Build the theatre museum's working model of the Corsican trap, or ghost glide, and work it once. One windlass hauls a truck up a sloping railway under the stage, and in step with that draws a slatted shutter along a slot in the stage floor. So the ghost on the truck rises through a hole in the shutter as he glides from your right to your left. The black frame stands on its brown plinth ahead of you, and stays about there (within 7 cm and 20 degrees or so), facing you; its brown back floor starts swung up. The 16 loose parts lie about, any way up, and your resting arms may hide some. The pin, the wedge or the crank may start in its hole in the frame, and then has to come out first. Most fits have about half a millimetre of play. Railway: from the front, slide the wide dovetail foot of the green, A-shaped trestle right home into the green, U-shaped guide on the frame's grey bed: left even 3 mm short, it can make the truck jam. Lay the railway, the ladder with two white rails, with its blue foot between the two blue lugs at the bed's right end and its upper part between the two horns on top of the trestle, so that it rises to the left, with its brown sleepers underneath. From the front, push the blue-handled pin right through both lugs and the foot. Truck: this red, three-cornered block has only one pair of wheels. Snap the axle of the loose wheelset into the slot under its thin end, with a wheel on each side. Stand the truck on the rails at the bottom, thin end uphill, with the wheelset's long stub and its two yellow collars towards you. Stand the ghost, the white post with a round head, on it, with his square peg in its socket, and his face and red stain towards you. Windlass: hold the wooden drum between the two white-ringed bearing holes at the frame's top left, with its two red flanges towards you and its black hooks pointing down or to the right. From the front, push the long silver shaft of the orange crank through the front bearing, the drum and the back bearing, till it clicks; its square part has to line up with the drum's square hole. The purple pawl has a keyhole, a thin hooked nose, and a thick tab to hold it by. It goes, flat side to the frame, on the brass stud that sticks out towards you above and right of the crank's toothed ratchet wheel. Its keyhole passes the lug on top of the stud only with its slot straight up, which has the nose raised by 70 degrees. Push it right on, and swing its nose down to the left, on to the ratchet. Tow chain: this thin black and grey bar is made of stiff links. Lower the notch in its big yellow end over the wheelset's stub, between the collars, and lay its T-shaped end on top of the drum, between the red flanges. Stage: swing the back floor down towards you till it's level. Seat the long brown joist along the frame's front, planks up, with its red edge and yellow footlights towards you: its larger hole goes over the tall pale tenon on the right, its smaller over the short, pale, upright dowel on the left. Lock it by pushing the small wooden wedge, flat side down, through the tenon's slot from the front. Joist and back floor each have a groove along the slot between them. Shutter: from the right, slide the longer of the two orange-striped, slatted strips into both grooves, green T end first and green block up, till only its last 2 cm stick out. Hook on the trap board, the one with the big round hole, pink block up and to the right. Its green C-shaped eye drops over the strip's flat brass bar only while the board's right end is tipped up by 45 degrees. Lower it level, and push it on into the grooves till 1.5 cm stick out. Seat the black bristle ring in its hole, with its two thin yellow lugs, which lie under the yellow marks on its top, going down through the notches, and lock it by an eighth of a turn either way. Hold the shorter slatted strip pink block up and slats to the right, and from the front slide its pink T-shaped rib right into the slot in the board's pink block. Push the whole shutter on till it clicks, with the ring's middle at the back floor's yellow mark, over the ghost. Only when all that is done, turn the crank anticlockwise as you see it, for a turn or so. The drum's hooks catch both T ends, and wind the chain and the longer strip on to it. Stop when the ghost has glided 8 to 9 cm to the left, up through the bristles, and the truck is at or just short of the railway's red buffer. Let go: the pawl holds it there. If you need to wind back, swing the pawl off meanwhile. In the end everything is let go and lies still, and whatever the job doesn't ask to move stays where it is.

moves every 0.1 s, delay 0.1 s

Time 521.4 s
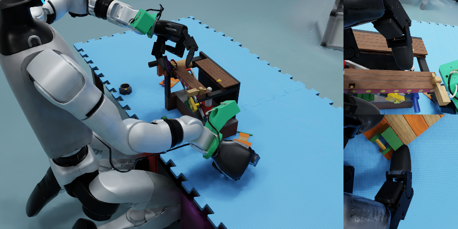C538 R547657408519581556594501467032e486614379 L509608440505575434404522517051e443578478

R502499502500500499470
R502499502500500499470
R502498501500500499480
R501498501500500499483
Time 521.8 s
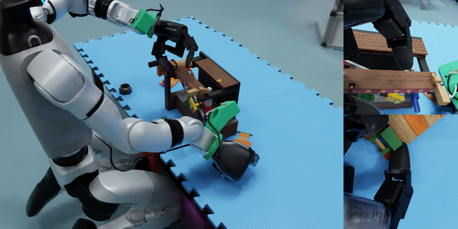C538 R547657408519581556594500467021e486614379 L509608440505575434404522517051e443578478

R501498501500500500483
R501498501500500500483
hold
hold
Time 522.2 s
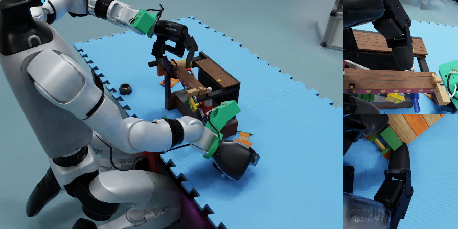C538 R547657408520581556594500466021e486613379 L509608440505575434404522517051e443578478

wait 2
R500491501
R500483500
R504477500502498499490
R506478498504496499490
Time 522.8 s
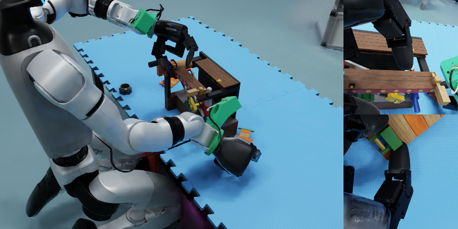C538 R548652408520580556595499467021e487613377 L509608440505575434404522517051e443578478

R509479496505492498490
R511477497506490498490
R511476497506487497490
R510474497506485497490
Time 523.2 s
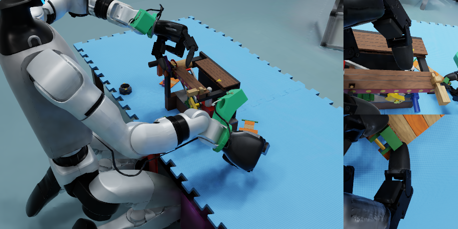C538 R551646406516578561597499476021e489611373 L509608440505575434404522517051e443578478

R507473497505484497490
R505474497504485498490
R502475498503486498490
R501476497503486499490
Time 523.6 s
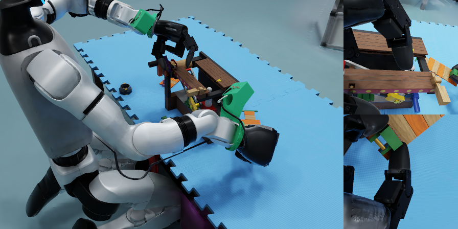C538 R554637404506575566600496495021e491606367 L509608440505575434404522517051e443578478

R499476497502486499490
R499476496501485499490
R496475496500485499490
R495475495499484499490
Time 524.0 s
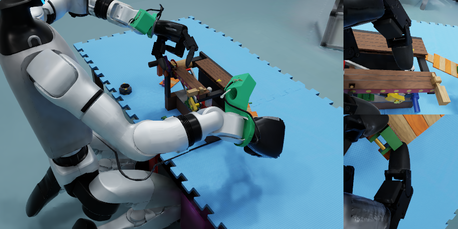C538 R553629402494575565599496514021e493602363 L509608440505575434404522517052e443578478

R494477494498485500490
R494478495498486500490
R493480495498488500490
R492482495497488500490
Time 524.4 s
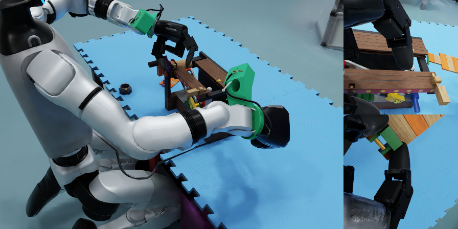C538 R550623400482578560595498531021e494598360 L509608440505575434404522517052e443578478

R493483496497489500490
R493485496497490500490
R494487496498492500490
R495488497499493500490
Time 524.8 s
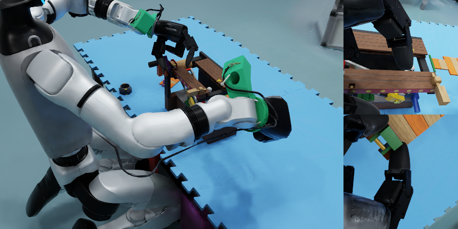C538 R547619399473581553590501544021e494595358 L509608440505575434404522517052e443578478

R498490498500496500490
R501493498
R503495497
R503495497
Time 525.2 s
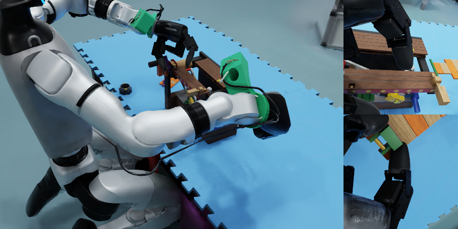C538 R546618400470581550588503548021e494594358 L509608440505575434404522517052e443578478

R503495497502502499490
R504494497502502499490
R503495497502502499490
R502497497
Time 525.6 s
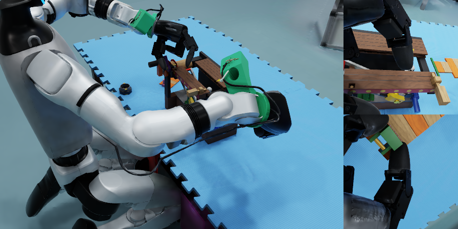C538 R546617399471581551588502547021e494594358 L509608440505575434404522517052e443578478

R501498499
hold
hold
hold
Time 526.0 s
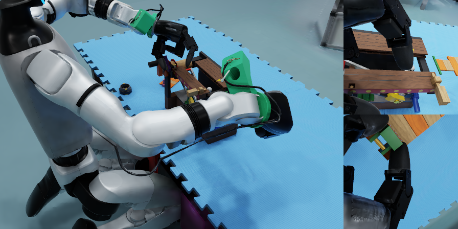C538 R546616399472581552588501547021e494593357 L509608440505575434404522517052e443578478

hold
R498501502
R497501505
R496500507501499499490
R496500508
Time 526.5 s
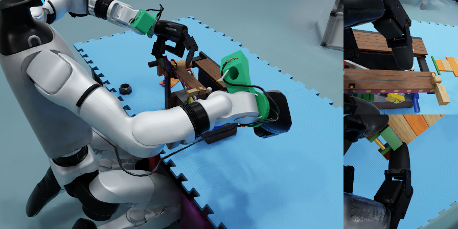C538 R546617400472581552589501547021e494594357 L509608440505575434404522517052e443578478

R496501507
R498500505
R499500503
R499500502
